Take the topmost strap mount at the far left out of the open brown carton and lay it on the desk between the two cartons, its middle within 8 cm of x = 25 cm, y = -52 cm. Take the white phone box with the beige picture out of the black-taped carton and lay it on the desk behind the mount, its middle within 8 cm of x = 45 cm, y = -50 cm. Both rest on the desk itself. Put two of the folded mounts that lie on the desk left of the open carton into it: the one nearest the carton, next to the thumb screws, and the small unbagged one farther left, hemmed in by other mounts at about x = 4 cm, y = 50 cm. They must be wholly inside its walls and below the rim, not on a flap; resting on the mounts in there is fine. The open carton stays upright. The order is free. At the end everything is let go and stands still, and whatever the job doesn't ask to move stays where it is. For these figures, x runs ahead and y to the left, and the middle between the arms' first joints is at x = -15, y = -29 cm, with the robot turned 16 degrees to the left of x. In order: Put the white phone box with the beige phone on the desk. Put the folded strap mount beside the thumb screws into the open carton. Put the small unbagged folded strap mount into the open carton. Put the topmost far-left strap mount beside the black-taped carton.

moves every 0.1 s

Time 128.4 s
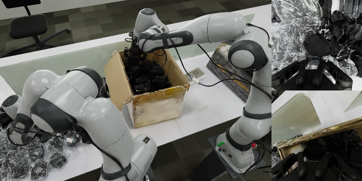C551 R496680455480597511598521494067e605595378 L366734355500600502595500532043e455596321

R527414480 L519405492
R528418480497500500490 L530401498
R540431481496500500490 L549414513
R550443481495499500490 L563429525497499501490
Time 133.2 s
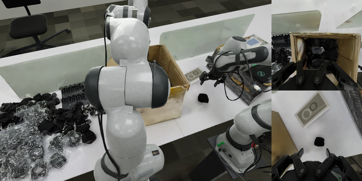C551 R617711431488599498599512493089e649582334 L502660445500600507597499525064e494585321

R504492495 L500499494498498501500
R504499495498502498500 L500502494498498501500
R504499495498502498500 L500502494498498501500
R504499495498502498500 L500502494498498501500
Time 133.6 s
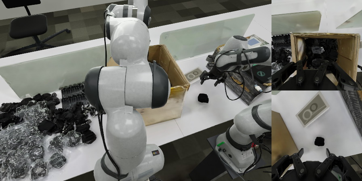C551 R617710431487599498599512493089e649582332 L502660445500600507597499525064e494585321

R504499496 L500502494498498501500
R504499496 L500502495
R504499496 L499501496
R504499496 L499501498
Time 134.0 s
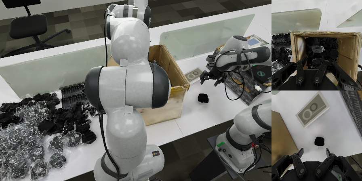C551 R617711430488599498599512492089e649582332 L502660444499600505597499525064e494585321

R504499496
R504498497
R503498499
R501498500
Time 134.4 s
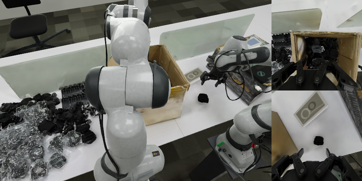C551 R618711429489599497599511491089e648582332 L502660444499600505597499526064e494585321

R500498500
R500498500
R500498500
R500498500
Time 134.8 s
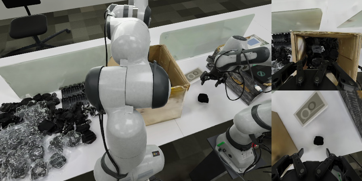C551 R618711429489599497599511491089e648582332 L502660444499600505596499527064e494585321

R500498500
R500498501
R500498501
R500497501
R500497501
R500497501
R500497501
R500497501
R500497501
R500497501
R500498501
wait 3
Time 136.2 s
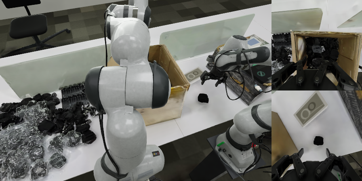C551 R618710430489599497599510491089e648582332 L502660444499600505596500527064e494585321

hold
hold
hold
hold
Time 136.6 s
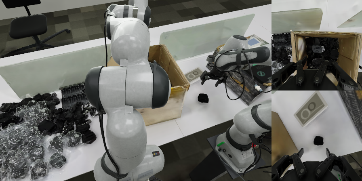C551 R618710430489599497599510491089e648582332 L502660444499600505596500527064e494585321

done
